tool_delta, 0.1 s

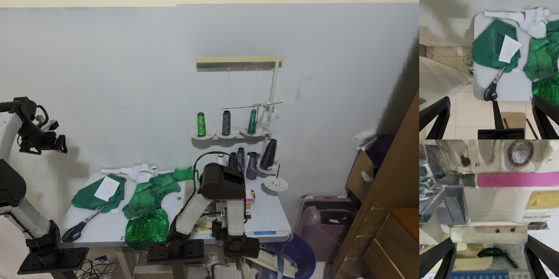R 67 804 651, -3 33 94, 100 -1 4, 78. L -634 490 736, -2 90 44, 100 -1 7, 98. Camera 886, 0 51 86, 100 1 0

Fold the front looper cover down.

R476494489502491502496 L500500500
